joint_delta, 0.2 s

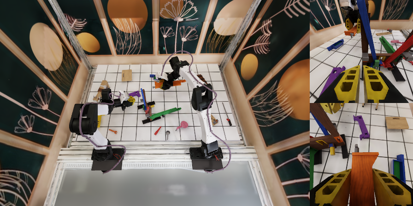R joints 21 136 127 -66 -39 -72, 451 -35 124, -2 66 -75, 99 9 5, 38. L joints 0 96 35 24 64 37, 336 155 112, 35 -90 -27, -94 -35 -5, 3. Camera -182 3 951, 51 1 -86, -1 -100 -1

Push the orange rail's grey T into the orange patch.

R510524396531437343462 L496514495495516489499
